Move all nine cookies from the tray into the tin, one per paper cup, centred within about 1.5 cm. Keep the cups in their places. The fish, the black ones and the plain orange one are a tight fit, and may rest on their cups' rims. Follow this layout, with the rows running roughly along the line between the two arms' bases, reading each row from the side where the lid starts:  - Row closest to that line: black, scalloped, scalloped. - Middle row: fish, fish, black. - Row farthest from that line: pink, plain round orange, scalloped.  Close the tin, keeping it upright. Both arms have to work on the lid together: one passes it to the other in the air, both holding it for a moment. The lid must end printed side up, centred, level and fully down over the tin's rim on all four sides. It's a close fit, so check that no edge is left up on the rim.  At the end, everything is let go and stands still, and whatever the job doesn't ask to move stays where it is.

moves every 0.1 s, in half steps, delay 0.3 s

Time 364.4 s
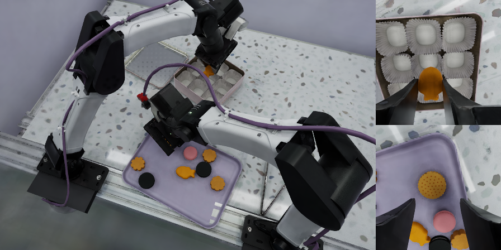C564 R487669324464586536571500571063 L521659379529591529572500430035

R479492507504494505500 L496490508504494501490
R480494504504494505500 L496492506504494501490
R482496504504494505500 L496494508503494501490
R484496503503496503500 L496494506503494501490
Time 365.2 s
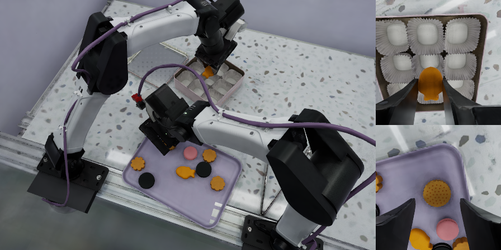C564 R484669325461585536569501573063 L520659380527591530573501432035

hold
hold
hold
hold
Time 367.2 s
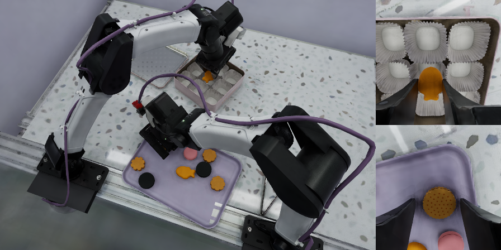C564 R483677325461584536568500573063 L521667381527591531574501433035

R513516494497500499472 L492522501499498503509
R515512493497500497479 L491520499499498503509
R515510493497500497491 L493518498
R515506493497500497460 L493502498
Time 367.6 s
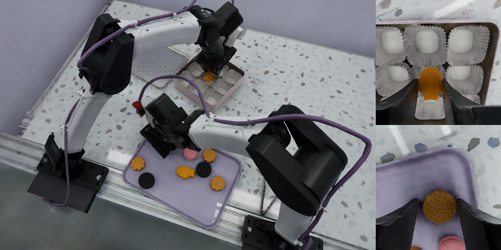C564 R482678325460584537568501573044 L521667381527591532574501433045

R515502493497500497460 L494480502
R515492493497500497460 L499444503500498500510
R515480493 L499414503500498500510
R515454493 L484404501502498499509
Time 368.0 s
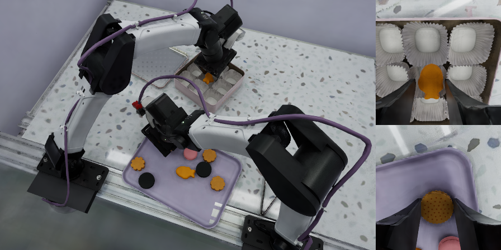C564 R482678325460584537568501573044 L521669380526591531574501433044

R515428493 L460418494
R527414499499506498490 L403448475496500506500
R537404509503510503490 L360444467
R576414525503522501490 L335436456500504500500
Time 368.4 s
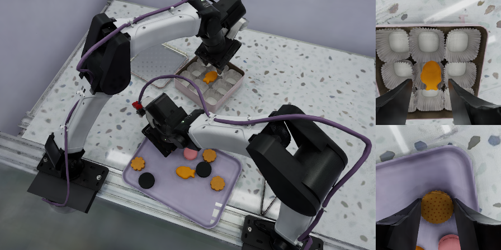C564 R483677324462586535568501573044 L521660381527591532575501434054

R610428539500534500490 L343428460508510491500
R640440561499548498490 L358442446508518487500
R654450569499556498490 L363466432505524490500
R649460574497560499490 L374484414504530492500
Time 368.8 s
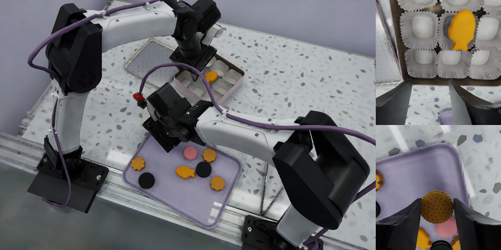C564 R489666327463584538572501569044 L495658374518594528577504436054

R645466580497562499490 L381492403502534493500
R631466595499560498490 L399498382502544493500
R620462612502560499490 L412502369500552494500
R601476624499554498490 L440512351498570494500
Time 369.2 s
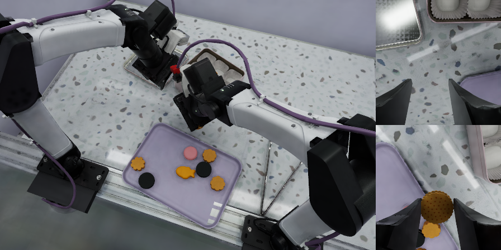C564 R511661339474585546588501547044 L471657360520594526571504430054

R589492628495550497490 L458520337497584497500
R568500633492542496490 L487528329494600500500
R551502635495536497490 L502530335492608503500
R531504625495528497490 L516530353491606505500
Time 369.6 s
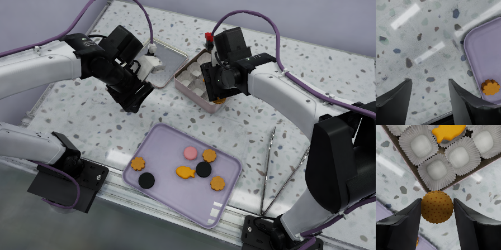C564 R525655360486583554597502523044 L458659340528594522552504415054

R518508610494522496490 L523532368491600505500
R509514583492518496490 L526532390493584504500
R506520563491514497490 L530532408494572502500
R514524529490512495490 L527528436496550499500
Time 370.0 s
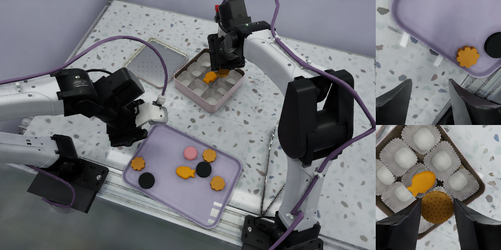C564 R527656384492583556599502512044 L459663317533594504501504400054

R516522509490510495490 L525524456495536497500
R521514493492510496490 L516514473494520496500
R521502495495510497490 L511506482494514496500
R522496497497510497490 L505502484494510496500
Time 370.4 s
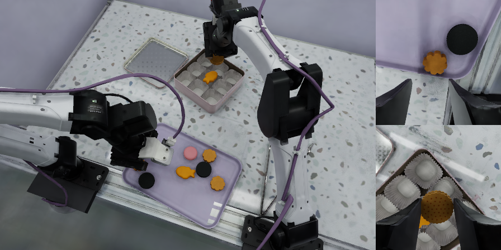C564 R525660393493584554600502510044 L463668307529596494472503404054

R522496497499510496490 L501500485493510498500
R521496499499510496490 L499500484493510498500
R521498499499510496490 L499500484493510498500
R518498498499508498490 L497500486494508500500
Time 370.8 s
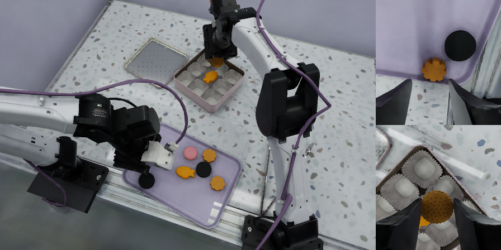C564 R525660393494584553600502509044 L464669307530595494470503405054

R515496499 L499498490496506499500
R511496501 L500498494
R508496499
R506496498
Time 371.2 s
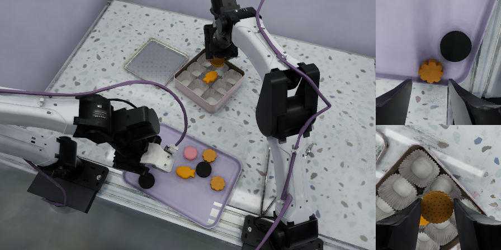C564 R526660393496585553600501506044 L464670305530595490467501406054

R501496497
R499496498
R499496498
hold
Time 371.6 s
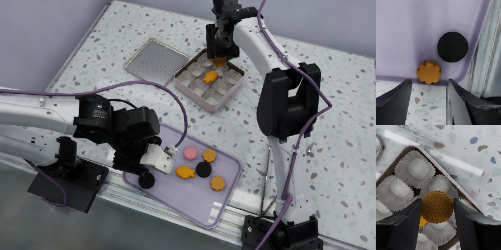C564 R527661393497585553600500505044 L464669305531595489466500406054

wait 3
R499496498
R498494501
R498492501
R499490503
R499492503
R499492503
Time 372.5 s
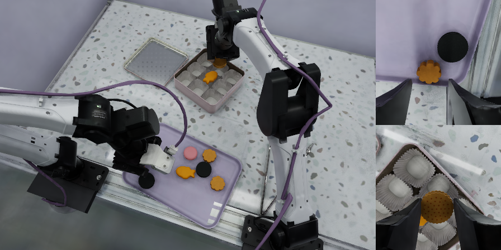C564 R527661392497585552600500505044 L464669305530595489466500406054

R499492503
R503508503 L497510505502508499500
R508522506 L495520510502516499500
R506538506 L495530510500514500500
R505546509 L500532506499510498500
R499542511 L508532504499506496500
R496538512 L511532501499504496500
R494534508 L513530500
R496532506 L515528501
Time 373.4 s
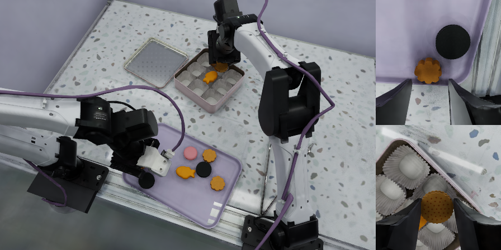C564 R529667392498585552600500504044 L462674305528595489460501408054

R494522508 L515522501
R494520506 L513518500
R495518504500498500514 L511512501498502494476
R496518501497498499507 L509508501497502497476
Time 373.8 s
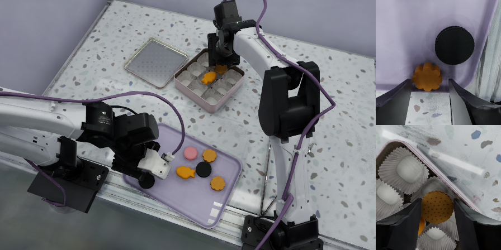C564 R529669393498585553600500503044 L462677306528595488460501408054

R496518501497498499506 L509508501499502496482
R496516501 L507506502499500498491
R496500501 L507504502499500498461
R496482501 L507504502499500498461
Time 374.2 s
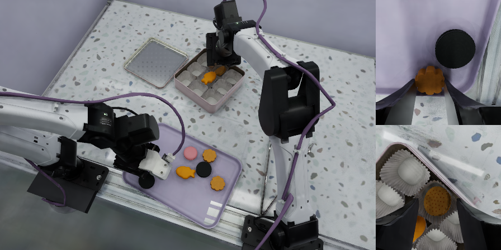C564 R529669393497584554600501504051 L462678305528595488459501409040

R496450501 L507490502499500498461
R496420501 L507478502
R502420476 L506452506499498498490
R511440444491498499500 L508426510499494498490
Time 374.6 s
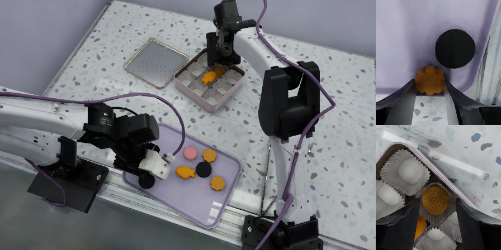C564 R529666393497584554600501504050 L462678305528595488459501409040

R523474379482496497500 L518410547499472496490
R528476339482492497500 L521410582499452496490
R526470318489488497500 L527428618498432501490
R514464329498484501500 L536440633497426503490
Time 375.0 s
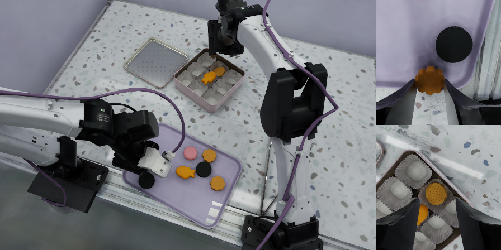C564 R530658389498585553600500504050 L464671307531595489462502408040

R498478336501480502504 L555454640496430506490
R488500333494474502500 L572458645497434503490
R469516327490466501506 L589462641501444502490
R462524323487460500500 L599466638502450499490
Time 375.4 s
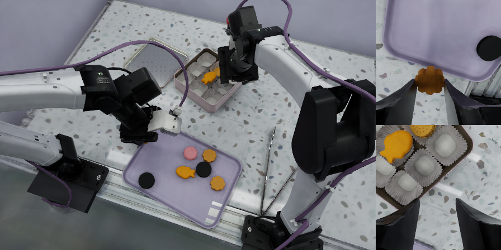C564 R537654357497589545600499508051 L469661326533595499497500400040

R455528321487452498500 L608472633502458499490
R450530320487446498500 L610478628502464499490
R444536327486436496500 L610484615503470501490
R440544328485430494500 L608490601501474502490
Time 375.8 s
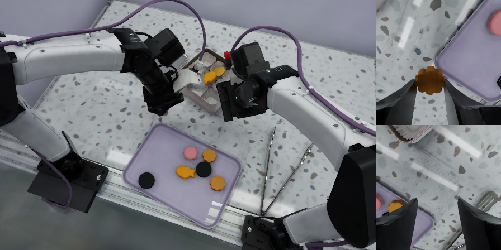C564 R533657329491591540597499525056 L485658347531595507521500402039

R446550351485434492500 L589498578501480504490
R451552373485440492500 L571506561499484504490
R470546417487460494500 L539512535499488504490
R481540449492474494500 L522512520499492504490
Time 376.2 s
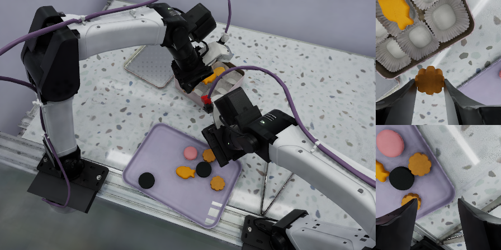C564 R523662304479592532582499557056 L505657364532594511532500405039

R490526476495486497500 L508506510501494504490
R492516488497492499500 L505496509503494501490
R495510491497494497500 L506492513504494499490
R499510490495496497500 L504490513504494499490
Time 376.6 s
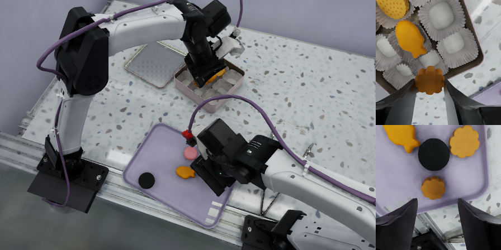C564 R520668294476594525572500570056 L510661368529595510534500406039

R500510487494496496500 L504490513504494499490
R500510487494496496500 L506490511
R500510487494496496500 L506490511
R503510491494498496500 L504494507
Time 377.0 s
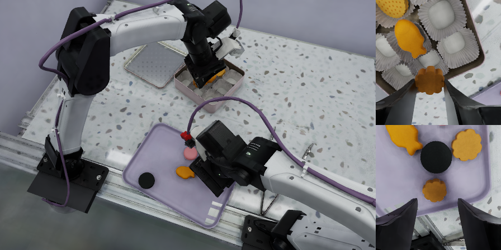C564 R519668294475593526571500570056 L510661368529595511535500406039

R504508492495498497500
R504504494 L497504499
R503502497 L497506499
R504502499
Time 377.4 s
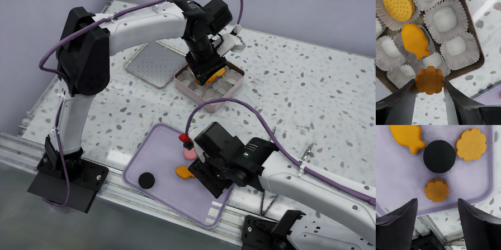C564 R519669293476594524570500572056 L511659370530594513537501407039

R504500499
R504500499
hold
hold
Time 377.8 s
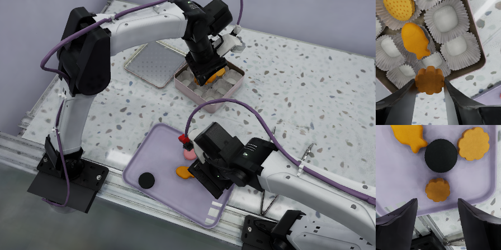C564 R519669293475594523569501572056 L510659369529595513537501407039

hold
hold
hold
R500514500500500500506 L497516497
R500528500500500500506 L496532493500498500490
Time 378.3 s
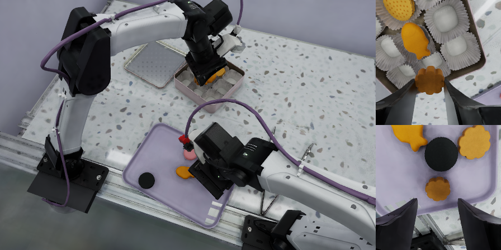C564 R519669293476594522569501572056 L510659369529595513537501407039

R498540501 L496548493
R494542506 L496556495
R487534513506500504500 L503546501
R484528516508500506500 L506542506
R483520518509500508500 L506532504
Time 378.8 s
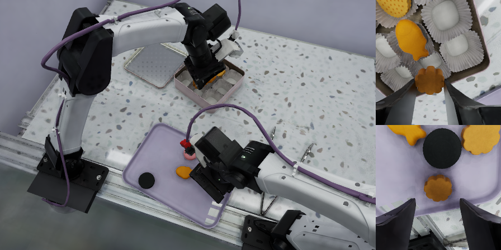C564 R521674291479596519569501572062 L509665368527596511538500407039

R485514518509502508500 L503526503
R487504517506502506469 L503518501
R486502515506500506469 L501514502
R487500513506500506477 L498514501500500500514
